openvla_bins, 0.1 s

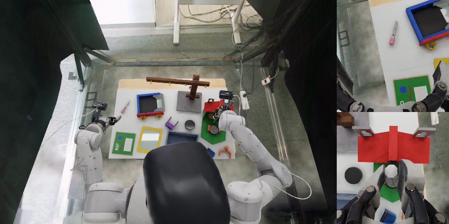R 304 -18 1100, 10 -29 95, 99 12 -7, 17. L -332 8 1116, 19 -50 85, 97 21 -9, 126. Camera 1239, -1 -39 -92

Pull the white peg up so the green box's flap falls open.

128 129 131 128 128 128 0 128 128 128 128 128 128 255
